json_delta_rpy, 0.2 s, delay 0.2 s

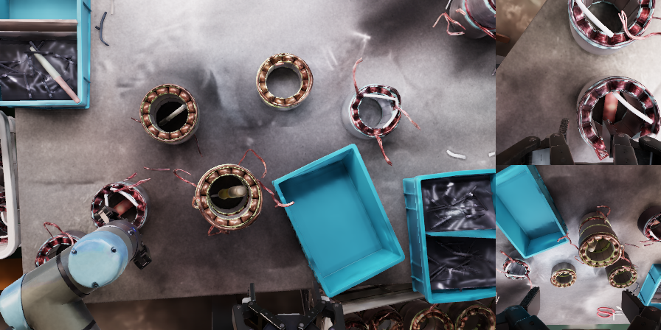R 373 -363 427, 49 -1 -87, 0 100 -1, 88. L 414 -96 124, 0 0 -100, 77 64 0, 40. Camera 560 -254 1158, -1 -8 -100, 0 -100 8

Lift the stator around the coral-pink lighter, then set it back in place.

{"left": {"position": {"x": 0.1, "y": -0.2, "z": -21.9}, "grip": 0.45}}
